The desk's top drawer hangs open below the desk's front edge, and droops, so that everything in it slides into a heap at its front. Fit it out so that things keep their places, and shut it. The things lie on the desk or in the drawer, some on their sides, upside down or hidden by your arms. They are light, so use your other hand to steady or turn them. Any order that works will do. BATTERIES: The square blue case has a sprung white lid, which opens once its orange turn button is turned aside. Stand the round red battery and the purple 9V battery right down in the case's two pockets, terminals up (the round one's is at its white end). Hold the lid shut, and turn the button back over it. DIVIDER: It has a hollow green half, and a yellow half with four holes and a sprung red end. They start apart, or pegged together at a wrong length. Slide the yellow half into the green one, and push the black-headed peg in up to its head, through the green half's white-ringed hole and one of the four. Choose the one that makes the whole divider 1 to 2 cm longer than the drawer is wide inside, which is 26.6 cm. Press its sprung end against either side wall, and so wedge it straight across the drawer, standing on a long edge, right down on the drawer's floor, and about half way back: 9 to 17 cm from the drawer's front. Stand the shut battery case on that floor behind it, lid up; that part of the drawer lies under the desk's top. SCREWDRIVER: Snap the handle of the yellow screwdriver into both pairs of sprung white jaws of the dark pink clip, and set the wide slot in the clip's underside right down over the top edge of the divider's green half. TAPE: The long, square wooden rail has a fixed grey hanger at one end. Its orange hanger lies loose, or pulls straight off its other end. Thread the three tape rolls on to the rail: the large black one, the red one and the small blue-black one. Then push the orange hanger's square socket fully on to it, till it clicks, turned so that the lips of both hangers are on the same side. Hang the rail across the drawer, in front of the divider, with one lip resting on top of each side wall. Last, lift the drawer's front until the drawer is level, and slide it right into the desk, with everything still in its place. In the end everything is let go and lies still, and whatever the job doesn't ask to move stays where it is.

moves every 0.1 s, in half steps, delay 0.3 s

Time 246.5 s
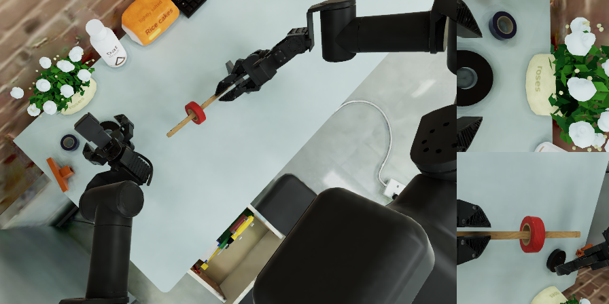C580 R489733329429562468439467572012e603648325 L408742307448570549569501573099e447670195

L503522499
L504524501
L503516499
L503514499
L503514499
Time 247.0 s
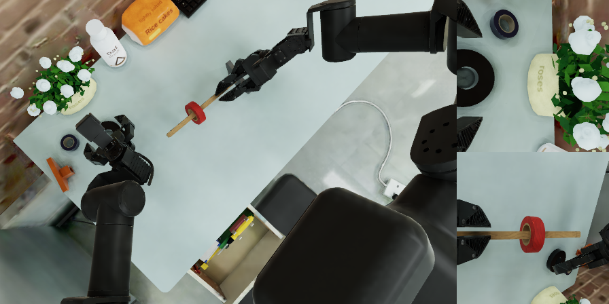C580 R489733329429562468439467572012e603648325 L408745307448570549569501573099e447671196

L506518499
L503518499
L503518499
L503512499502500501460
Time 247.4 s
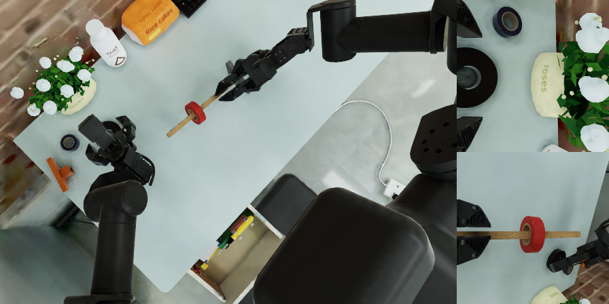C580 R489733329429562468439467572012e603648325 L408747307448570548569501573099e448671197

L504506498502502501460
L504504498500502500460
L501502498500500500460
L503502499500500500460
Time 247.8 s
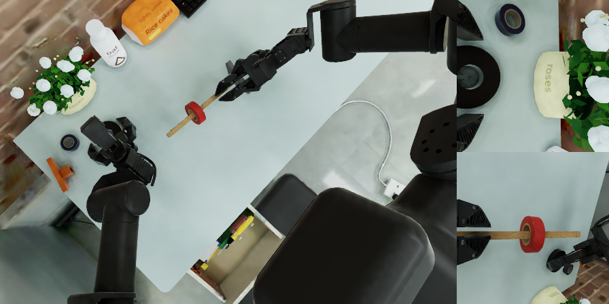C580 R489733329429562468439467572012e603648325 L408749307448570549569501573087e449672197

L503502499500500500460
hold
hold
hold
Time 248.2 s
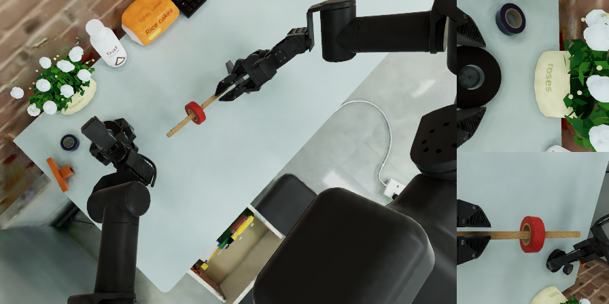C580 R489733329429562468439467572012e603648325 L408749307448569549569501572080e449672196

hold
L501472498
L501442498
L509428501511498491490
L520430499519498482490
L531454489523496477490
L535470487524496475490
L540478486526496472490
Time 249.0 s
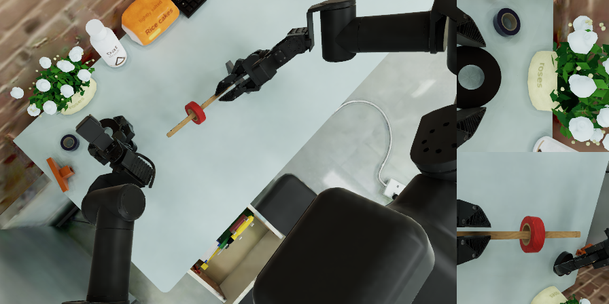C580 R489733329429562468439467572012e603648325 L411740306451570552569494573080e446671192

L539478485526496472490
L539478485525496473490
L538478486525496473490e524518449
L538478486523496472490e526518450
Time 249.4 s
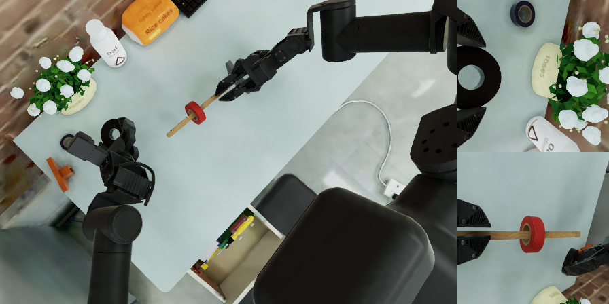C580 R489733329429562468439467572012e603648325 L419734304463569562563469571080e447672181

L539478485524496470490
L537478484526496472490
L537480484525496473490
L537480484523496472490
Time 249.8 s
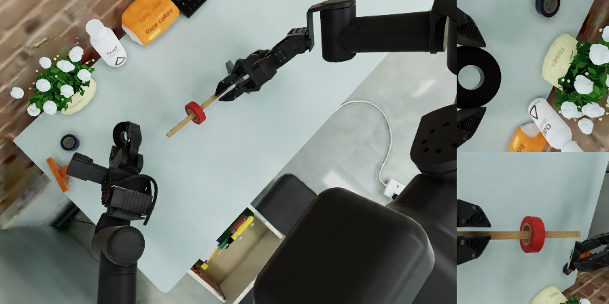C580 R489733329429562468439467572012e603648325 L428730302475563573552445565080e451675171

L539478485523496472490
L537478484525494473490
L539480485526496472490
L537482484523496472490
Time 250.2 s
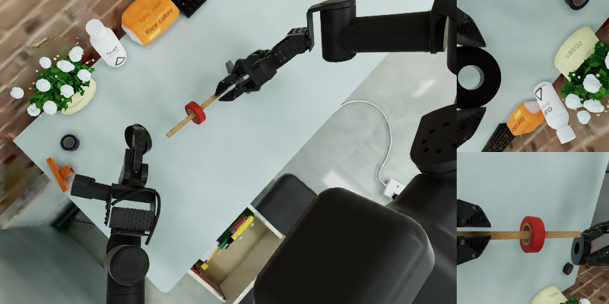C580 R489733329429562468439467572012e603648325 L436725299485553583537425554080e455676162

L532482485521496475490
L523488491513498484490
L516494498508498491490e522510493
L516492505507498493490e523512498
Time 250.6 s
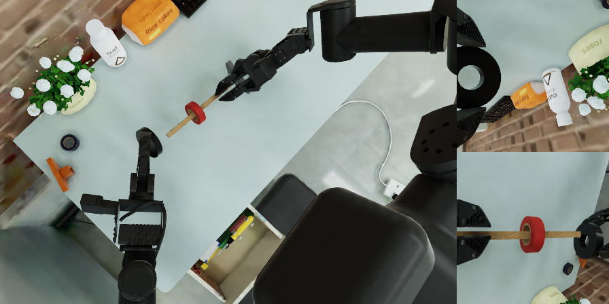C580 R489733329429562468439467572012e603648325 L445721296492540591519411541080e460677155

L517496507507498493490
L513496506506498494490
L511496505506498494490
L511496505506500494490
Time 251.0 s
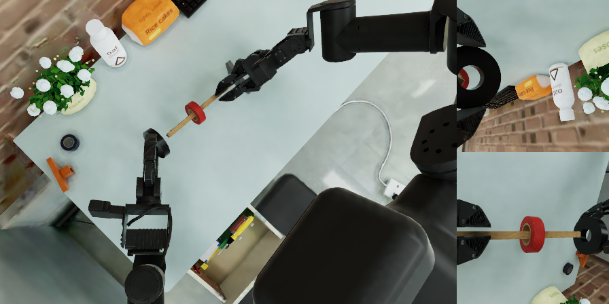C580 R489733329429562468439467572012e603648325 L449720296494535594512407535080e464679153

L511498505503500495490
L509498504502500497490
L505498503
hold
